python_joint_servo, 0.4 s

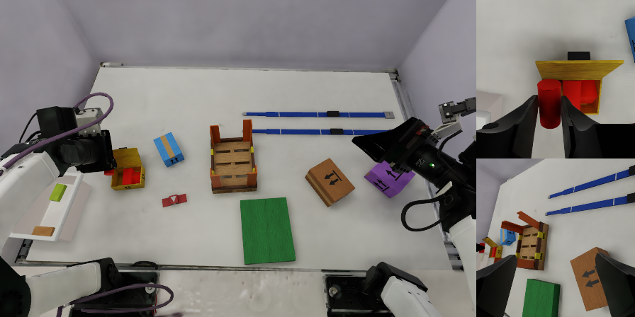R joints -24 57 38 -8 -50 22, 300 -287 216, 83 47 -29, 18 -74 -65, 91. L joints 11 79 49 -29 2 5, 304 370 87, 51 7 -86, 13 -99 0, 24. Camera 9 3 706, 45 1 -89, 2 -100 -1
right.servo_j([-0.425, 0.998, 0.662, -0.133, -0.865, 0.377])
right.gripper.move(0.091)
left.servo_j([0.197, 1.384, 0.855, -0.514, 0.038, 0.083])
left.gripper.move(0.024)

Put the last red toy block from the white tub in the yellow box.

right.gripper.move(0.092)
left.servo_j([0.202, 1.385, 0.828, -0.503, 0.041, 0.089])
left.gripper.move(0.016)
